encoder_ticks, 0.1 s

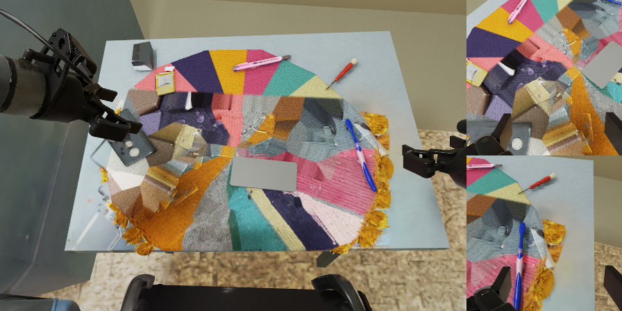R joints -30 -72 -155 -7 60 34, 403 -304 160, 68 19 -71, 27 -96 0, 88. L joints -84 -66 -136 -47 61 46, 396 255 233, 36 -45 -82, -73 -68 5, 87. Camera 61 3 765, 44 8 -90, 9 -99 -5
1708,1231,281,1970,2734,2433,88,1093,1292,503,1518,2741,2571,87

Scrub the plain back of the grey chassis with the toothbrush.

1762,1021,282,2147,2704,2483,88,1016,1158,498,1632,2684,2668,87
